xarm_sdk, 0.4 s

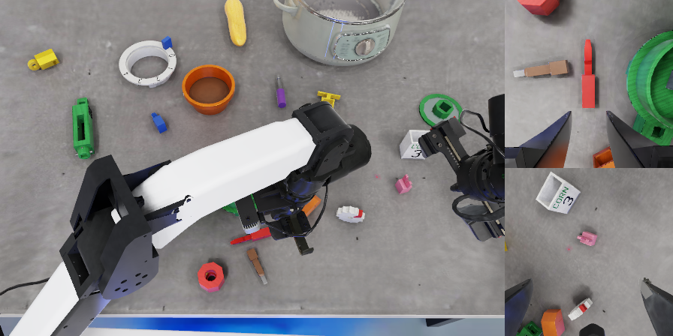R 281 -282 157, 41 3 -91, -77 -54 -36, 88. L 246 -36 65, -5 19 -98, 94 34 2, 28. Camera 4 -1 706, 46 0 -89, 3 -100 2
right.set_servo_cartesian([280.6, -281.8, 157.3, -158.7, -11.4, -59.4])
right.set_gripper_position(846)
left.set_servo_cartesian([245.6, -35.8, 64.8, 178.9, -11.5, 110.1])
left.set_gripper_position(274)

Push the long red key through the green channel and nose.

right.set_servo_cartesian([281.3, -277.2, 160.8, -157.3, -10.5, -59.1])
right.set_gripper_position(850)
left.set_servo_cartesian([244.4, -31.2, 47.8, 179.3, -13.3, 110.0])
left.set_gripper_position(272)
